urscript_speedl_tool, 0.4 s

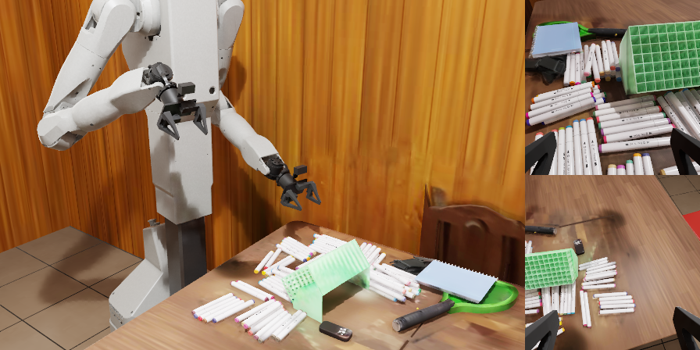R -200 398 1435, 49 63 -60, -78 2 -62, 89. L 163 733 1710, 57 38 -73, -79 1 -61, 89. Base. Head 0 42. Camera 920, 0 34 94, 100 0 0

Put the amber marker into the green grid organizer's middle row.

speedl(in_tool([0.000, 0.000, 0.000, 0.00, 0.00, 0.00]), a=5) # right
rq_move(2) # right
speedl(in_tool([0.001, 0.000, 0.001, 0.00, 0.00, 0.00]), a=5) # left
rq_move(3) # left
set_base([0.020, -0.001, -0.015])
set_head([0.00, 0.00])
